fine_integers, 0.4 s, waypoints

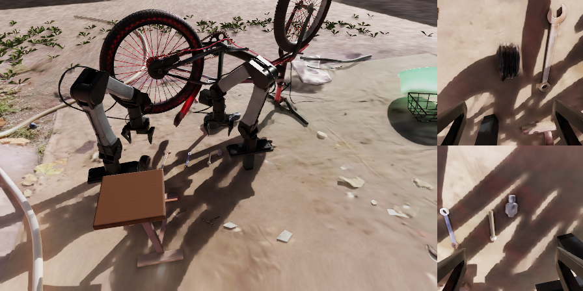R 136 -195 142, -1 1 -100, -32 -95 -1, 97. L 169 186 147, -1 0 -100, -31 -95 0, 97. Camera -1000 119 951, 77 -21 -60, -27 -96 0
13589,-19493,14201,-30920,5117,135,9730,16857,18635,14737,-31006,4923,131,9713

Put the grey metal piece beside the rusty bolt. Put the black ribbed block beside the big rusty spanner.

done
